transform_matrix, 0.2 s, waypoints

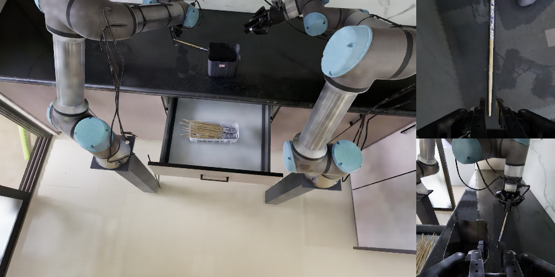R 554 -84 214, -4 82 -57, 100 5 0, 26. L 642 241 60, 1 0 -100, -96 27 -1, 20. Camera -304 28 1054, 36 1 -93, 9 -100 2
right matrix: -0.032 0.999 -0.043 0.554 0.571 0.054 0.819 -0.084 0.820 0.001 -0.572 0.214; gripper: 0.026
left matrix: -0.271 -0.963 0.007 0.642 -0.963 0.271 -0.001 0.241 -0.001 -0.007 -1.000 0.060; gripper: 0.020

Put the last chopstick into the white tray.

right matrix: -0.032 0.999 -0.044 0.554 0.572 0.054 0.819 -0.084 0.820 0.001 -0.572 0.214
left matrix: -0.277 -0.961 0.000 0.641 -0.961 0.277 0.000 0.241 0.000 0.000 -1.000 0.044
